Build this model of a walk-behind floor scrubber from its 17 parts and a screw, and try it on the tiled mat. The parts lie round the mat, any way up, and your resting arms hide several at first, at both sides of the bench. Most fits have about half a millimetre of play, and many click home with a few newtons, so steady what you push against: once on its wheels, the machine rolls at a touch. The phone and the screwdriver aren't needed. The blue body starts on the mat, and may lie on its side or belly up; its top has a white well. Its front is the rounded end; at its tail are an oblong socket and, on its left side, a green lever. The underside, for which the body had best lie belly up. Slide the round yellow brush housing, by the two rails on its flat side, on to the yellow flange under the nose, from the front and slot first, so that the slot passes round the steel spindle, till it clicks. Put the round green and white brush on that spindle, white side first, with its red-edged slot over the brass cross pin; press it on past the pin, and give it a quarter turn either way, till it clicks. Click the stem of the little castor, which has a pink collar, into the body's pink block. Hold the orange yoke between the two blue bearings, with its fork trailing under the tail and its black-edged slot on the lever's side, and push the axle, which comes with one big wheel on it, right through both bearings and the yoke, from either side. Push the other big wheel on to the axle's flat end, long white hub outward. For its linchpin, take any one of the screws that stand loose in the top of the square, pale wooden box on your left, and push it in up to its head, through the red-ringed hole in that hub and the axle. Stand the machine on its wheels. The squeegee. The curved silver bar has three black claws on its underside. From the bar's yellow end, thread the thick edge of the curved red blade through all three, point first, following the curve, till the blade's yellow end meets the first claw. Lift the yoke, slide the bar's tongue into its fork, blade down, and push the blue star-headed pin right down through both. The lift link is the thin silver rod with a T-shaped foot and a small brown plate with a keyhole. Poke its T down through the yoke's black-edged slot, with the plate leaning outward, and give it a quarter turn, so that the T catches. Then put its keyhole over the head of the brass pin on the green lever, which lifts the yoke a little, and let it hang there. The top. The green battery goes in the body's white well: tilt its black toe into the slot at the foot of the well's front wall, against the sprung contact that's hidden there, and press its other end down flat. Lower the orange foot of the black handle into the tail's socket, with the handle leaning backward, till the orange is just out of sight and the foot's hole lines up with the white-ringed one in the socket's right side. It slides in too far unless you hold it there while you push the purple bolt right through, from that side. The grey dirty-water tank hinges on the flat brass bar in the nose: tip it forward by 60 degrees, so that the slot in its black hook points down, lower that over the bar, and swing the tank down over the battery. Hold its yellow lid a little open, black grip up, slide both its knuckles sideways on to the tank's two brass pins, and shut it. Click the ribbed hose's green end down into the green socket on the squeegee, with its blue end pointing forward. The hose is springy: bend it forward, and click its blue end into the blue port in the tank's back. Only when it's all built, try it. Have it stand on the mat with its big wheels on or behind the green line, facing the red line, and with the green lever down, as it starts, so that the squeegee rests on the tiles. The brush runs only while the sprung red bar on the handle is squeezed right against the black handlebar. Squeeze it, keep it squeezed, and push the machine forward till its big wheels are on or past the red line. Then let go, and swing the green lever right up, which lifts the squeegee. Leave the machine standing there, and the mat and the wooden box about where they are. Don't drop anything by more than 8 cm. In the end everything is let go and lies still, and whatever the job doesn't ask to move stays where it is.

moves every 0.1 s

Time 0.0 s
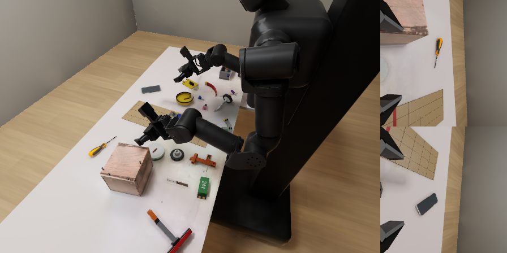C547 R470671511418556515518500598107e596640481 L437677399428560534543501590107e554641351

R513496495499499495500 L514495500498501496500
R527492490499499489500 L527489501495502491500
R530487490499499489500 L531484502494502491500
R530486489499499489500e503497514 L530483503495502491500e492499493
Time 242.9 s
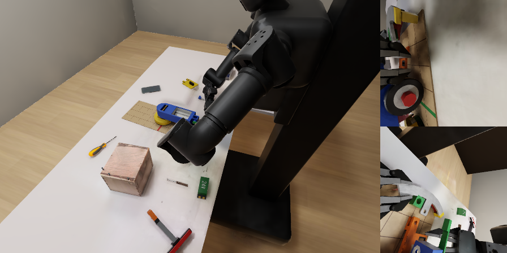C547 R532706444515548414401503485022e574622522 L502707427518571568410484540022e498607328

L501500499500500499479
L501501499500500499479
L500501500500500500479
hold
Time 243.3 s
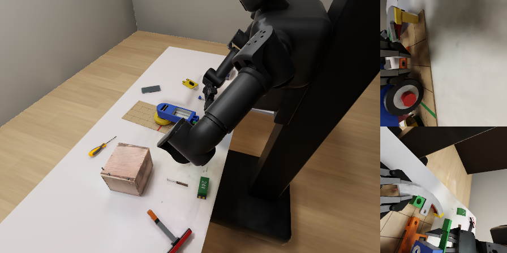C547 R532706444515548414401503485022e574622522 L502707427519570569410485540022e498607328

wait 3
L501498499498500497490
L501496499497500493490
L500495499496500492490
L499496500496500493490
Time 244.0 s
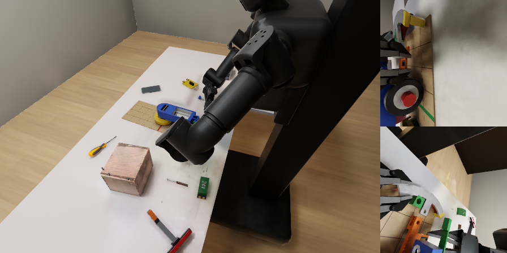C547 R532706444515548414401503485022e574622522 L502705427525571566409495541022e497607329

L499496500496500493490
L499495499496500493490
L499497499498500496490
hold
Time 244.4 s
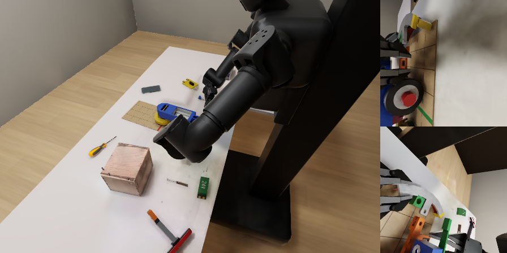C547 R532706444515548414401503485022e574622522 L502704427530571563409503541022e496606330

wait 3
R500501501
R500501502
R498501502
R497501501
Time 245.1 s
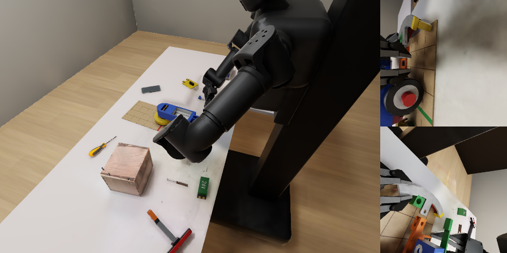C547 R532706445515548414401503485022e574622522 L502704427531571563409503541022e496606330

R496500501
R496500500
R495500500
R495500500
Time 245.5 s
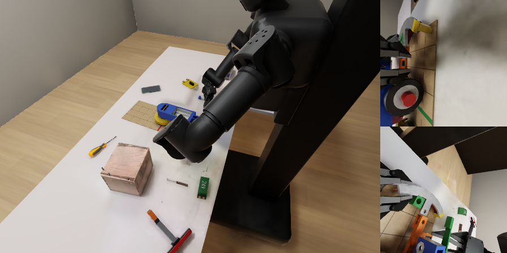C547 R531706445515548414401503485022e573622521 L502704427531571563409503541022e496606330

R495500501
R495500501
R495499500
R495500500
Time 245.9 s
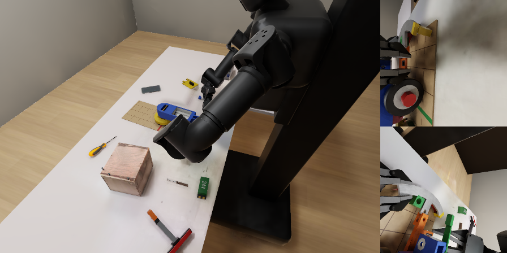C547 R529706446515548414401503485022e572622521 L502704427531571563409503541022e496606330

R497500500
R498500500
R498500500
R498500500
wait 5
R497500501
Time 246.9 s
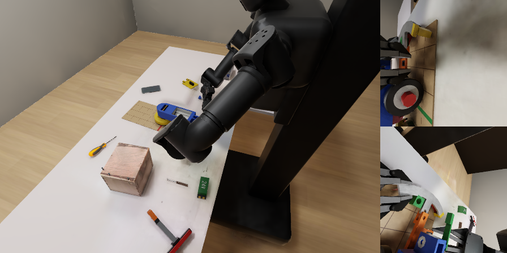C547 R529706446515548414401503485022e572622520 L502704427530571563409503541022e496606330

R495500502
R494500503
R494500502
R495500502
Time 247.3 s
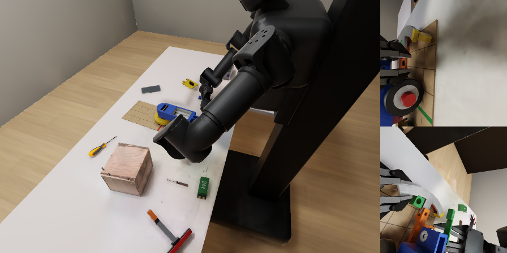C547 R526706447515548414401503485022e571623520 L502704427530571563409503541022e496606330

R496500501
R497500501
R498500501
hold
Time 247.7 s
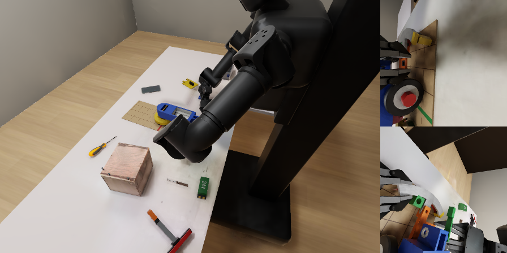C547 R525706447515548414401503485022e570623519 L502704427530571563409503541022e496606330

hold
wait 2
R500500500500500500514
R500500500500500500510
R500500500500500500508
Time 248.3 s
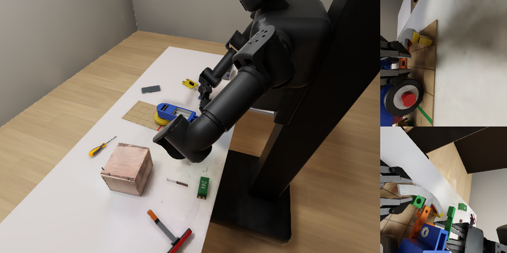C547 R525706447515548414401503485030e570623519 L502704427530571563409503541022e496606330

hold
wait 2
R499496507
R498493513
R496491519
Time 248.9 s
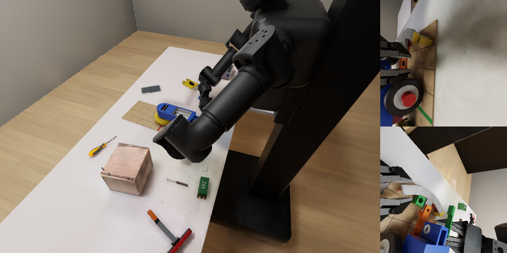C547 R524705451515548414401503485031e570622521 L502704427530571563409503541022e496606330

R497490519
R497489519
R497489519
R495493524505494504519
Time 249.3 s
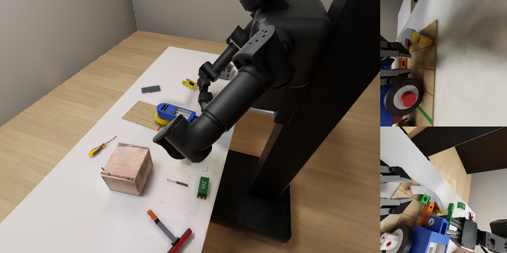C547 R523701459516549415401502483034e570618524 L502704427530571563409503541022e496606330

R493497529509489507518
R491498530510487508512
R492499531511487508500
R492499532511487508500
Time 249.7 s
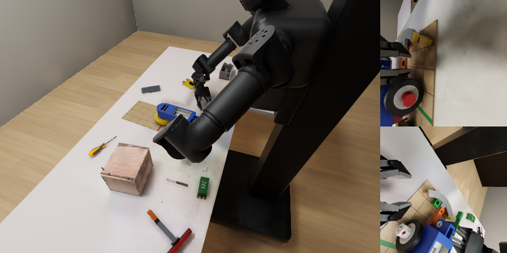C547 R520700470525563427407495464048e566614527 L502704427530571563409503541022e496606330

R492498532511487508500
R492499532511487508500
R493499532510487508500
R493499531510487508500
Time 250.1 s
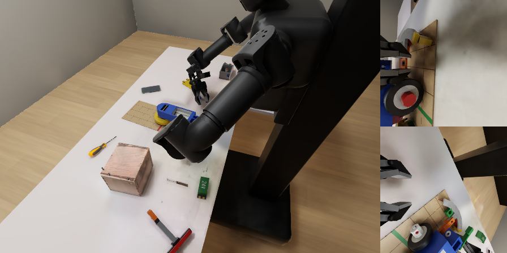C547 R518700483530576443417491445048e562610529 L502704427530571563409503541022e496606330

R492499532511488508500
R492498532511488508500
R493497531510487508500
R492497530510487508500
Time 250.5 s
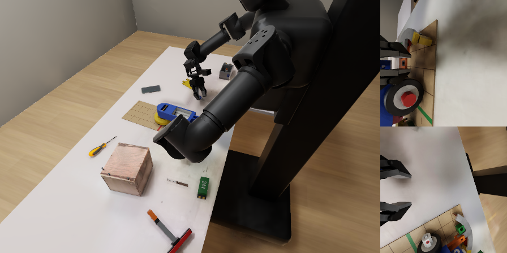C547 R515699496529588461430492429048e559606531 L502704427530571563409503541022e496606330

R492498530510487508500
R493498527509488507500e499495503
R494498523508490506500
R495498518506492505500
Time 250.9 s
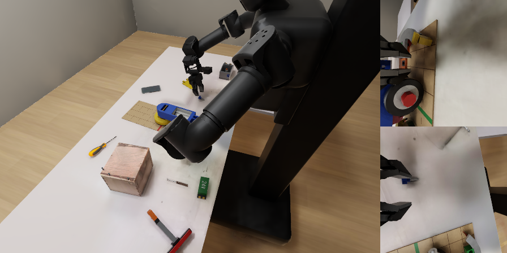C547 R512699506525594478443496418048e558603532 L502704427530571563409503541022e496606330

R498498510503496502500
R498498509503497502500
R499500510503496503500
R498499510503496503500
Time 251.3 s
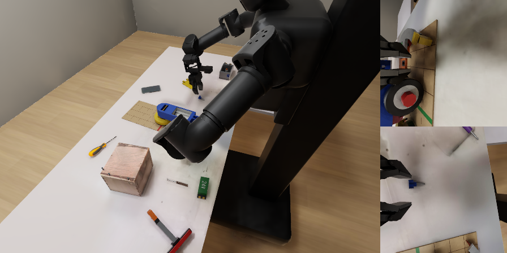C547 R511699510523596483448497414048e558602533 L502704427530571563409503541022e496606330

R498499509503496502500
R498499508503497502500
R498499508503497502500
R498499508503497502500
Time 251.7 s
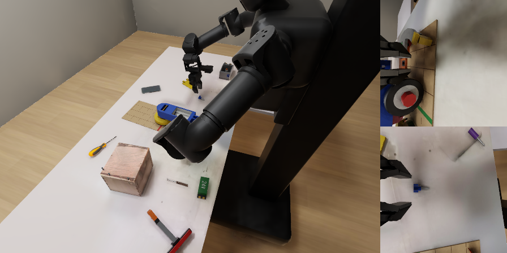C547 R510698513521597488453500412048e558601534 L502704427530571563409503541022e496606330

R499499506501498502500
R500499503
R501500502
hold
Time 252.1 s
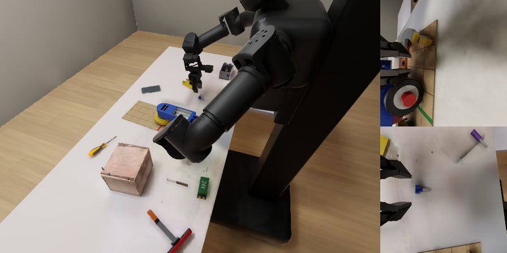C547 R510698514520597489454499411048e559601534 L502704427530571563409503541022e496606330

hold
R503514500
R506528499500501499500
R508529497
R507524497
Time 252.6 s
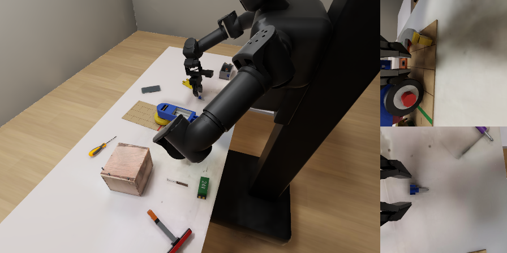C547 R511707514520597488453499412048e557605531 L502704427530571563409503541022e496606330

R506520498
R506518498
R504510499
R502504499
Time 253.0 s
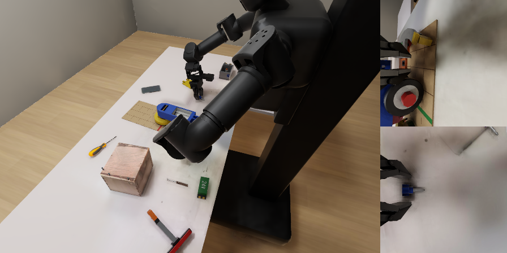C547 R513712513521597488453499412048e556607529 L502704427530571563409503541022e496606330

R501501500500500500460
R501501500500500500460
R501501500501500500463
R501501501501500500478
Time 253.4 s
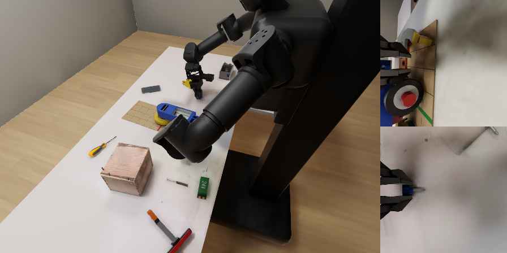C547 R513713513521597489453500412023e556607529 L502704427530571563409503541022e496606330

R501501501500500500478
R501501501500500500478
R501495501
R501489501
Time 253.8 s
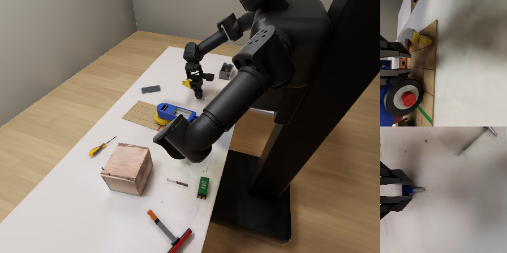C547 R513711513521597489453500412023e557606530 L502704427530571563409503541022e496606330

R500475500
R500464501
R499477501
R499494501
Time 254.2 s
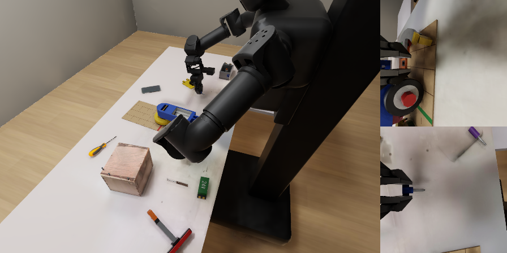C547 R513702513520597489453500412023e561602534 L502704427530571563409503541022e496606330

hold
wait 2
R501498486500497507490
R502496472500493513490
R506495464500490515490
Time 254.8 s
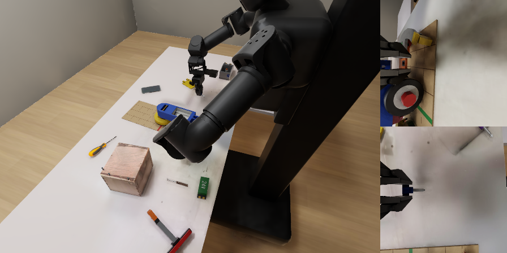C547 R512701506508599491459495409023e567601537 L502704427530571563409503541022e496606330

R506495464500490515490
R507494464499490515490
R506494465500491515490
R506495464500491515490
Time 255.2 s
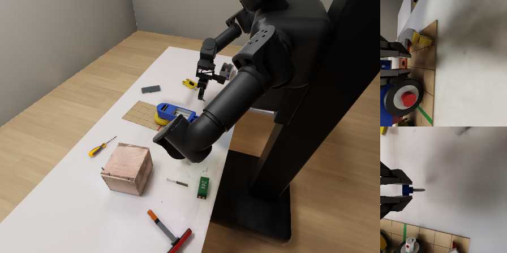C547 R513698493486599492474488404023e576601539 L502704427530571563409503541022e496606330

R507495463499491515490
R508495464500491515490
R508495464500490515490
R509495463499490514490
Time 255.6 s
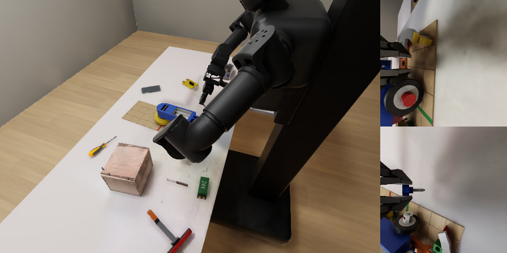C547 R514696478463592489491485402023e582602538 L502704427530571563409503541022e496606330

R509496464499491514490
R508496464500491514490
R509496462500491514490
R508495461499491514490
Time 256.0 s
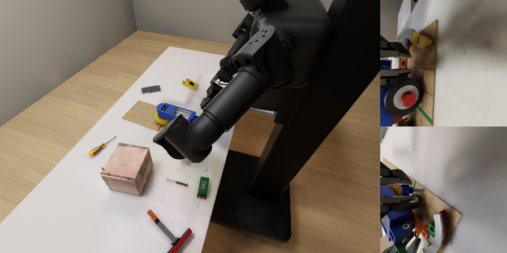C547 R515694465445582484508487401023e586606536 L502704427530571563409503541022e496606330

R509496462499491514490
R508496463499491514490
R508497463499491514490
R507497464500491514490e509518485
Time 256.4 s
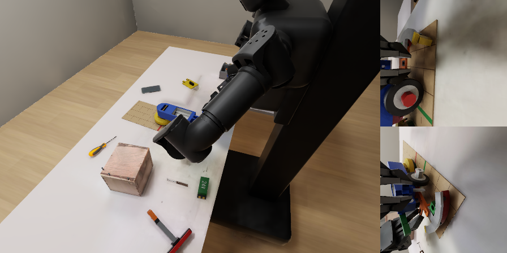C547 R516691450430567476524491403023e588612531 L502704427530571563409503541022e496606330

R508498466500491513490e508518484
R506499479499496508490
R503501483500497506490
R499500481501495508490
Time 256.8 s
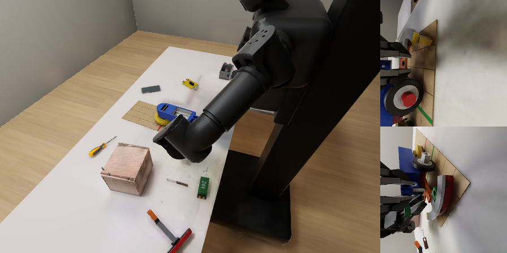C547 R517690440423556470533495406023e590617527 L502704427530571563409503541022e496606330

R500500481500495507490
R501501488500497504490
R498503493
R494504495
